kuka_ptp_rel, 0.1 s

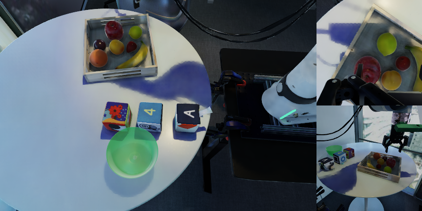R joints -34 26 11 -93 -4 119 -64, 617 -276 172, 1 1 -100, -68 73 0, 87. Camera 465 406 676, 2 -45 -89, -100 -7 1

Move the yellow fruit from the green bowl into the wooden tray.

PTP_REL {A1 0.16, A2 0.03, A3 -0.17, A4 0.08, A5 0.07, A6 -0.03, A7 -0.02}
GRIP(88.0)
